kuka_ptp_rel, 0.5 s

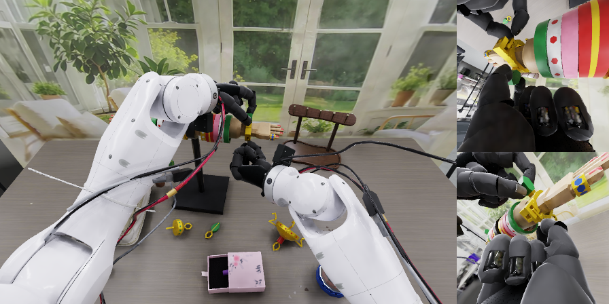R joints -77 -72 67 -101 153 -11 -41, 562 -59 267, 99 -12 -4, -10 -96 25, 0, tips -5 -148 198, 1 -144 188, -10 -117 108, 4 -115 106, 15 -113 97. L joints 46 -87 -64 -80 56 4 -49, 592 -64 338, -12 -70 -71, 99 -12 -4, 15, tips -8 144 196, -1 154 181, -8 129 111, 4 125 96, 20 119 86. Camera 87 -21 690, 73 2 -68, 2 -100 -1

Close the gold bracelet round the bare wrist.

R: PTP_REL {A1 -3.29, A2 0.70, A3 -0.54, A4 -1.64, A5 -1.18, A6 1.07, A7 2.42}
L: PTP_REL {A1 0.00, A2 0.00, A3 -0.01, A4 0.05, A5 -0.01, A6 0.00, A7 -0.04}
L: GRIP(0.0)
